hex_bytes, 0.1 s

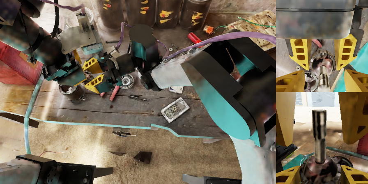R -161 406 220, -93 1 -37, -37 3 93, 40. L -163 355 220, 30 95 10, 39 -3 -92, 40. Camera 547, -4 92 40, 100 5 0

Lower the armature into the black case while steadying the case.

800800800800800800FFF8008008008027FF81B9FD
